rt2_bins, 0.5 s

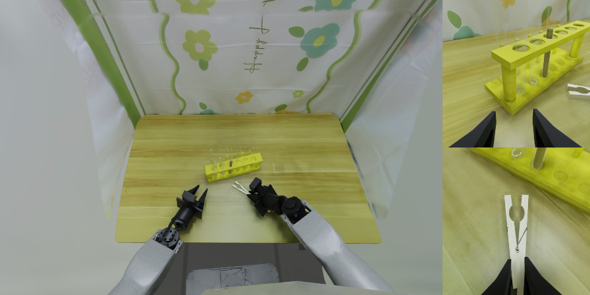R 422 -80 15, 51 54 -67, 72 -69 -1, 12. L 441 109 63, 83 -51 -22, -53 -85 -1, 34. Base. Head -5 60. Camera 163 54 865, 49 -4 -87, -8 -100 0

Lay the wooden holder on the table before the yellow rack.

0 129 128 128 128 128 128 169 128 128 128 128 128 128 157 128 128 128 128 128
